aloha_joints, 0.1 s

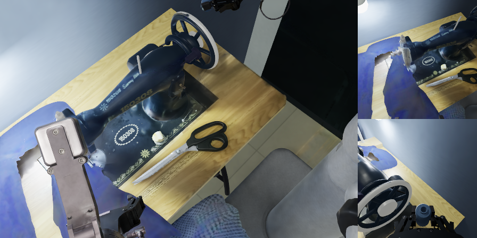R joints 25 40 -35 -112 44 39 9, 481 -20 190, 57 71 -41, 78 -63 1, 22. L joints 78 50 -93 -127 -46 60 -57, 253 432 240, 50 -23 -84, -38 -92 3, 71. Camera 93 433 783, 33 -31 -89, -69 -73 0
[1.370, 0.880, -1.625, -2.212, -0.796, 1.054, -1.000, 1.00, 0.432, 0.701, -0.608, -1.954, 0.770, 0.681, 0.162, 0.32]

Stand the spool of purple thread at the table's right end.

[1.370, 0.880, -1.625, -2.212, -0.796, 1.054, -1.000, 1.00, 0.352, 0.687, -0.623, -1.941, 0.731, 0.601, 0.094, 0.22]
